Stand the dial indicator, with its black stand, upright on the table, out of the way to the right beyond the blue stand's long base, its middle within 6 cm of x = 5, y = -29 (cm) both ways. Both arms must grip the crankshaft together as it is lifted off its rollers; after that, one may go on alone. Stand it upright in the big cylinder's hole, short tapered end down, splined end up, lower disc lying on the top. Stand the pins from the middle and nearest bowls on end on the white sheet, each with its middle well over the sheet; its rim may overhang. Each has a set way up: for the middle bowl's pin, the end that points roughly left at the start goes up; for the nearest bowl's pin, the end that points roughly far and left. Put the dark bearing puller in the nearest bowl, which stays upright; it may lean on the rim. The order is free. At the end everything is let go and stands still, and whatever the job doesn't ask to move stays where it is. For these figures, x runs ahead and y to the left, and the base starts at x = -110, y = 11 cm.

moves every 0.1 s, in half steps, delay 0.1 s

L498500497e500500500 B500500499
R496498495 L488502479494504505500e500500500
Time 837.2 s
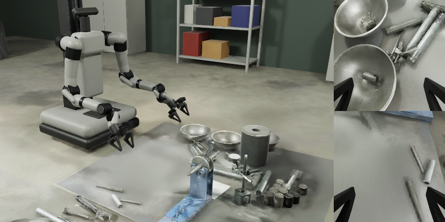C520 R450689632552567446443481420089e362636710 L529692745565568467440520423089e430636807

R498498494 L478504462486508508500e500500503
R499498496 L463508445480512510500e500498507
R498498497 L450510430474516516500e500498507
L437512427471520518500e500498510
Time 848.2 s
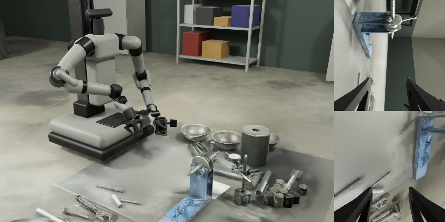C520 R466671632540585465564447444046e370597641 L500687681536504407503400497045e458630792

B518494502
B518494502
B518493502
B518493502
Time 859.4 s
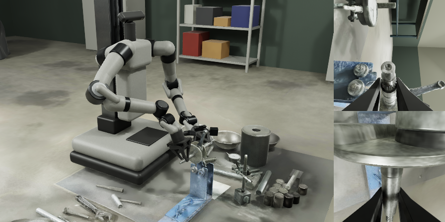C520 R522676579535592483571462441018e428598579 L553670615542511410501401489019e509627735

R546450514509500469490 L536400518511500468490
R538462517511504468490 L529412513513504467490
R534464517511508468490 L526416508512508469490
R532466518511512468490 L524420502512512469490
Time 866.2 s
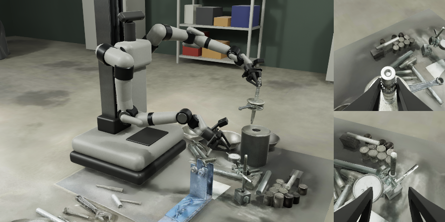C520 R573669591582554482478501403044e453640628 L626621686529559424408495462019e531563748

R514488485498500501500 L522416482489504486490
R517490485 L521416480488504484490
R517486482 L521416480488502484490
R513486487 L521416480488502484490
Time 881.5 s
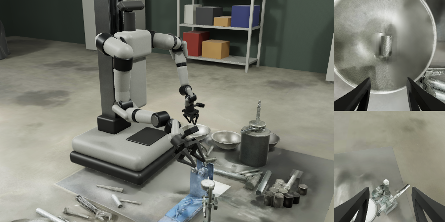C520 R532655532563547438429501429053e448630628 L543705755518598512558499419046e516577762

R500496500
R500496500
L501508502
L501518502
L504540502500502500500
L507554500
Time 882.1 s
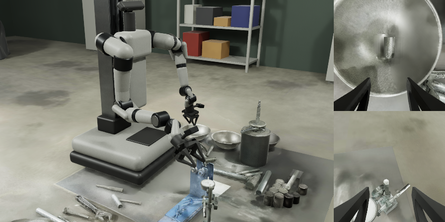C520 R532655532563547438430501429053e448630628 L543707756518597513559500419046e515580762

L505566501
L502570499
L501546495
L502538492
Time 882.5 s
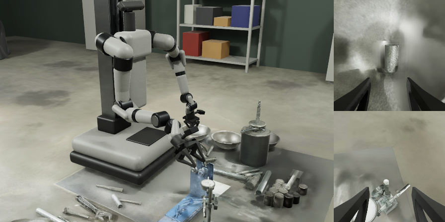C520 R532655532563547438430501429053e448630628 L543721759517597514559502419046e512593758

L510538494
L513538499
L505534490
L507526489
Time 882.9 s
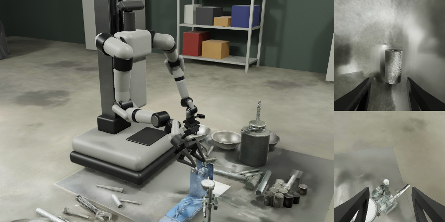C520 R532655532563547438430501429053e448630628 L544727760517597514559502419046e511599754

L510520494
L510516494
L512512493
L513506490
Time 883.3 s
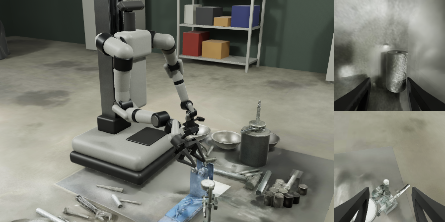C520 R532655532563547438430501429053e448630628 L544732760516598514559502419046e510605750

L512506493e512504481
L513510494e512508477
L514508492
L509506488496502498460
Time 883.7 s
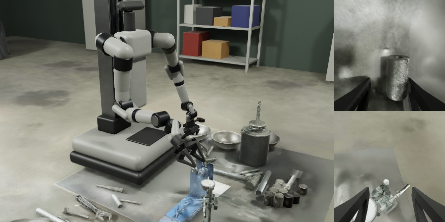C520 R532655532563547438430501429053e448630628 L544734761517598515559502419046e511606748

L511500491496504498460
L508498493497504499470
L507498496497502499477
L507498496497502499477
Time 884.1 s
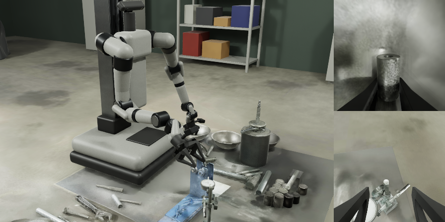C520 R532655532563547438430501429053e448630628 L545734760517598514558501419025e511607747

L507498496499502498477
L507498496
L507498496
L506498494
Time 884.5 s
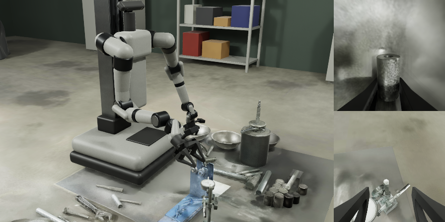C520 R532655532563547438430501429053e448630628 L545734760517598513558501418025e511607747

L506498494
L506498494
L506498494
L502498496
L503498498
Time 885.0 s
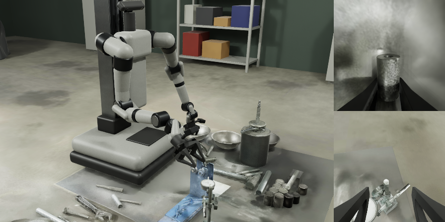C520 R532655532563547438430501429053e448630628 L545734759517598513558501418025e511606747

L503498498
L502498496
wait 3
R501500506501498502500 L501486502
R504500511503496501500 L501476502
R506502522507494503500 L495452508
R507502531509492504500 L489434521
R512502544511486503500 L495424515504504500490
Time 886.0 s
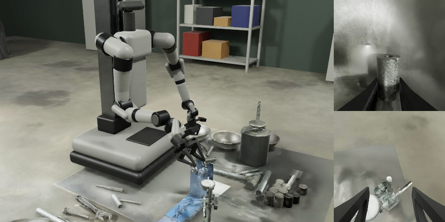C520 R533656535563549440431501428053e447630628 L547729755520598510557497418025e512601751

R512506551514484503500 L498422508503508498490
R507506535509488504500 L497450507503506501490
R510504540509486504500 L506462491502512496490
R514506557515482505500 L505464474502520492490
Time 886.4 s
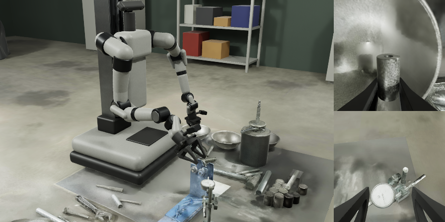C520 R535657544567556450438505422053e444630628 L548717754524597508552495415025e515589758

R519506570518480506500 L506468445500530488490
R516506565518480506500 L514474442499534487490
R510504540511486503500 L508484467500522493490
R510502540511486503500 L505486466500520493490
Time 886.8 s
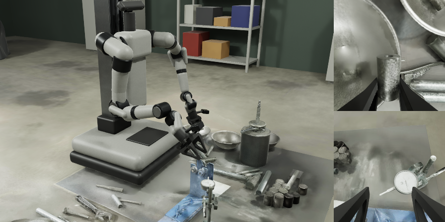C520 R538658555570562464447511416053e443631628 L551712743532595501535489407025e516586758

R512506556515484505500 L509482453500528488490
R512500544511486503500 L503486458500520493490e513490487
R510500540511486503500 L507486461499520491490e516490483
R511502554515484505500 L518482449497528488490
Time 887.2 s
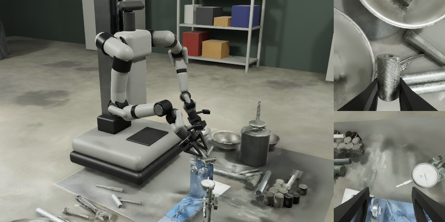C520 R539660564571566475454516413053e442630627 L552710734537593495518487403025e517585757

R512500544511486503500 L520482460498522489490
R515494540510486501500 L515484458498520489490
R517496551512484504500 L508486448497528488490
R516492542510486501500 L502490457498522492490
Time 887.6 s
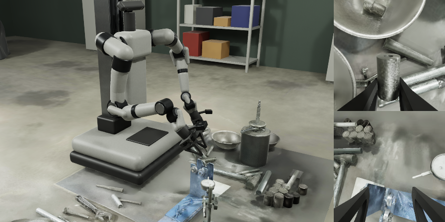C520 R541662575569571490463523410053e441630626 L557706723545588485496485401025e519585755

R517492539510486501500 L505486455498522492490
R513498548512484504500 L508482444497528488490e515494479
R515494540511486503500 L505486457498520492490e515494482
R514496543511486503500 L515486451497522490490
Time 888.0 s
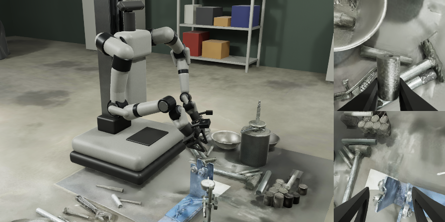C520 R543662583569572500470528409053e442630625 L557705714547585476482482403025e520585753

R514500550514484503500 L523480444498530485490
R514498543511486503500 L514486466501520490490
R512498539512486504500 L507490458498522492490
R515498552515482505500 L501490448498532489490
